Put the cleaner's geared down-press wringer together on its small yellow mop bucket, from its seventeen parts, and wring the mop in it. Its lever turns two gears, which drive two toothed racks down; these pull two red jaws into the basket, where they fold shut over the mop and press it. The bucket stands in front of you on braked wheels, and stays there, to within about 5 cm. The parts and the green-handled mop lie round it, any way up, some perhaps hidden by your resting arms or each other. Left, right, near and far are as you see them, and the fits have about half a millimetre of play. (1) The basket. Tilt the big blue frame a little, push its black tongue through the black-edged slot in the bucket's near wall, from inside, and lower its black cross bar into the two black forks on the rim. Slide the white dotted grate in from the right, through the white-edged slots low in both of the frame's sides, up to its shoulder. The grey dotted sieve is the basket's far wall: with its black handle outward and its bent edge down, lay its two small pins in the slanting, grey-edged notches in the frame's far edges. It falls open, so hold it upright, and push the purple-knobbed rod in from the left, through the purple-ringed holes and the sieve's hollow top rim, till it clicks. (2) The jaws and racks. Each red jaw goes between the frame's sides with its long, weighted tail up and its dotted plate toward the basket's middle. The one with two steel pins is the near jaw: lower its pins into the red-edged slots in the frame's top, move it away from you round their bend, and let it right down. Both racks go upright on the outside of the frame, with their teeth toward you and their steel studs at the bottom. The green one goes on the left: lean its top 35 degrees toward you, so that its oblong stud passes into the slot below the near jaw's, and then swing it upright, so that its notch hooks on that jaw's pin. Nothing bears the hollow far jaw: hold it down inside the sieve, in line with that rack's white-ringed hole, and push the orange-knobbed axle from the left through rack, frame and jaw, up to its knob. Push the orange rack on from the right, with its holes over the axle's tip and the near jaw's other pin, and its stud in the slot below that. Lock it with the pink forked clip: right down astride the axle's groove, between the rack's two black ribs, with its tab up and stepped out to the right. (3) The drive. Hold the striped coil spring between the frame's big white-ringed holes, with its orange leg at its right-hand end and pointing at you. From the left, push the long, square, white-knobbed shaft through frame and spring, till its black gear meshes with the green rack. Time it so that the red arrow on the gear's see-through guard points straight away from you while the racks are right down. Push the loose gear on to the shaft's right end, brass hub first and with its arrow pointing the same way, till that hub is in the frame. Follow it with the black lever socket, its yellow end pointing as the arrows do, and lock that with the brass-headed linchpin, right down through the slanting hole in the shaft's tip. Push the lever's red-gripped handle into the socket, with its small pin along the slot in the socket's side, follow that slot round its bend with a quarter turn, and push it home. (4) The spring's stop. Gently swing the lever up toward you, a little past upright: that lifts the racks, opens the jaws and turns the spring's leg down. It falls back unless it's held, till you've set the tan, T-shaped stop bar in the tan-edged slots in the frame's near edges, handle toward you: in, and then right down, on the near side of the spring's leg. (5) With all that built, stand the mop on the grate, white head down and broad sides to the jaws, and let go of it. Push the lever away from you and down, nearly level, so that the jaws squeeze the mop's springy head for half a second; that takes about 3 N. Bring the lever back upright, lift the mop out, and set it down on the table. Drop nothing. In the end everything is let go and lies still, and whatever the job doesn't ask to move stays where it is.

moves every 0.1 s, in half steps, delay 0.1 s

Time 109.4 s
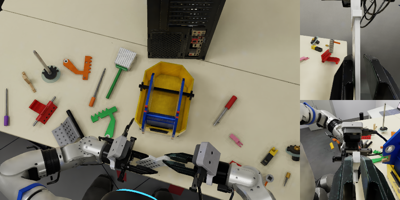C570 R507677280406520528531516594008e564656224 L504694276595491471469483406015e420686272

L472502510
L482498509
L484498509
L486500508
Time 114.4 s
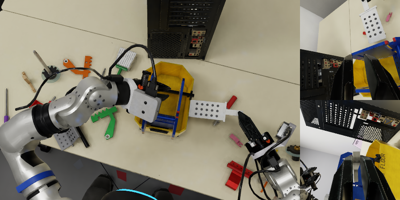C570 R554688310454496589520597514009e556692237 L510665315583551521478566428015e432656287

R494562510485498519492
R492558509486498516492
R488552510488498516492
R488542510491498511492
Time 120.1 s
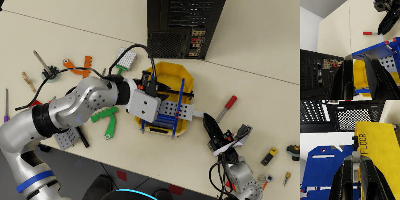C570 R535707315456501590499600498008e537706240 L510665315583551521478566428015e432656287

R478498502
R474498505
R478500504
R480500504
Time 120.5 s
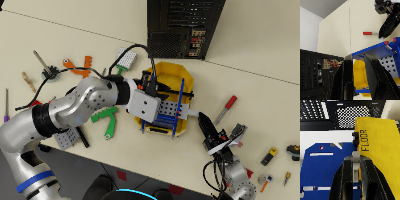C570 R532707315457502590500600498008e533707241 L510665315583551521478566428015e432656287

R482500503
R482500503
R482500503e481502507
R482500503501498502492e481502507
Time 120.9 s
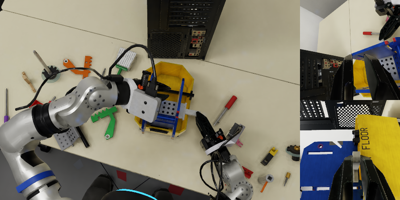C570 R530707315457501590500600498008e531708241 L510665315583551521478566428015e432656287

R484500502
R488498501
R488498501
R490498501
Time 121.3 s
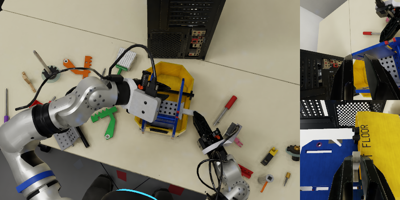C570 R529707316457501590499600498008e529708242 L510665315583551521478566428015e432656287

R492498500
R492498500
R492500500
R492498500
R494498500
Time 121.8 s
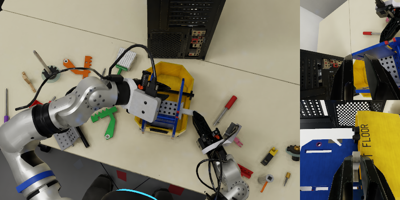C570 R529707316457501590500600498008e529708242 L510665315583551521478566428015e432656287

R494498500
R496498499
hold
hold
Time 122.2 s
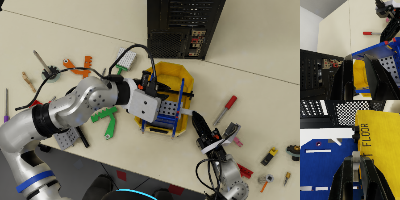C570 R528707316457501590499600498008e528708242 L510665315583551521478566428015e432656287

R504498499
R508498498
R512500499
R516498498
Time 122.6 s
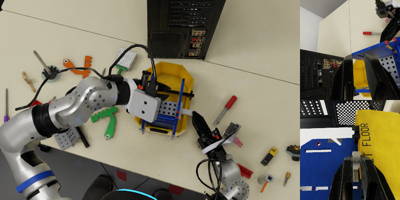C570 R528707316456501590499600498008e529708242 L510665315583551521478566428015e432656287

R514498498
R512498497
R510500497
R508498498
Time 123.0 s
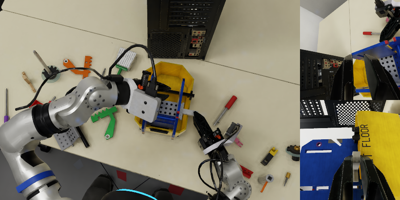C570 R529707316456501590499600498008e530708242 L510665315583551521478566428015e432656287

R508498498
R508500498
R506498500
R504500499
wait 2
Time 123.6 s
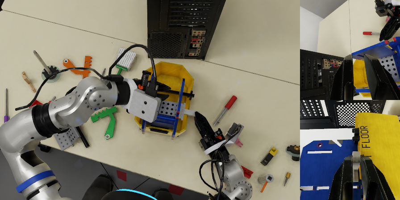C570 R530707315456501590499600498008e530708242 L510665315583551521478566428015e432656287

hold
hold
R502500499501500502492
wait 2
R496500501
R494500502
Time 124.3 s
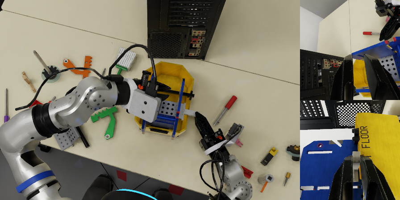C570 R530707315456501590498600498008e530708241 L510665315583551521478566428015e432656287

R490498503
R488500503
R487500504
R485500504
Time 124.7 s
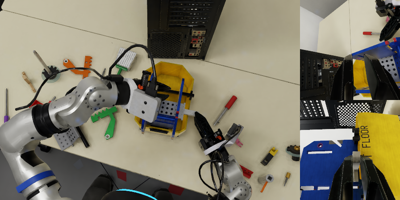C570 R530707315457501590498600499008e530708241 L510665315583551521478566428015e432656287

R488500503
R490500503
R490500503
R490500503
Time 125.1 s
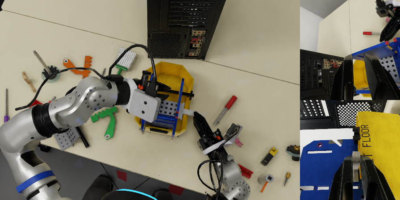C570 R529707315457500590498600499008e529708241 L510665315583551521478566428015e432656287

R492500502
R492500502
R492500502
R494500502
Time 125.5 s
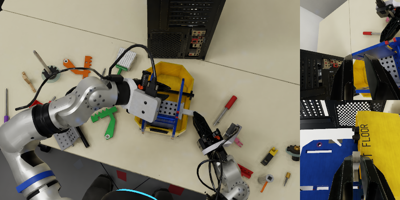C570 R529707316457501590498600498008e529708241 L510665315583551521478566428015e432656287

R496498501
hold
hold
hold
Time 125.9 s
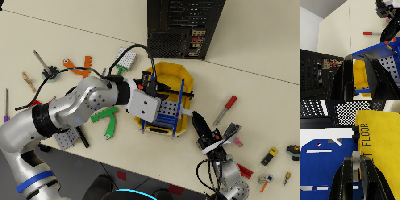C570 R528707316457501590498600498008e529708242 L510665315583551521478566428015e432656287

hold
R504500499
R510500499
R514500498
R518500497
R516500498
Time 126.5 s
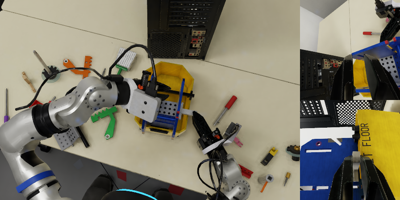C570 R529707316455501589499600498008e529708242 L510665315583551521478566428015e432656287

R512500497
R510500497
R510500497
R510500497
R510500497
R510500497
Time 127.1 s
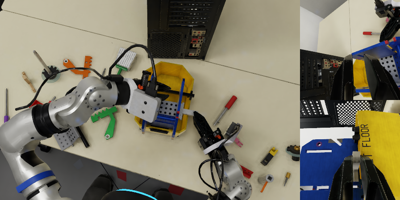C570 R529707316455501589499600498008e530708242 L510665315583551521478566428015e432656287

R508500498
R506500498
hold
hold
